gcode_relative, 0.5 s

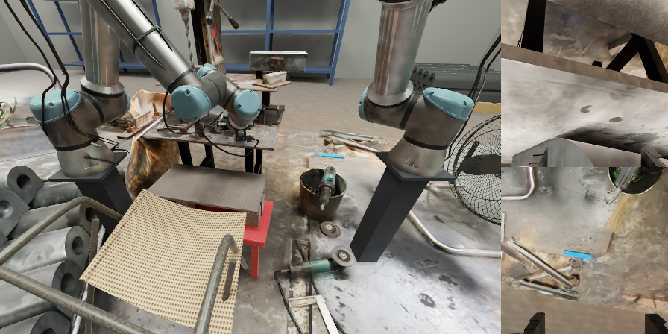R 379 -607 416, 48 0 -88, 0 100 0, 88. L 215 79 33, 78 24 -58, -23 97 10, 82. Camera -560 -1 379, 82 0 -57, 0 -100 0

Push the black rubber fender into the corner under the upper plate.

T2 G91 G1 X10.9 Y-4.3 Z2.2 A0.0 B0.0 C0.0 S81.5
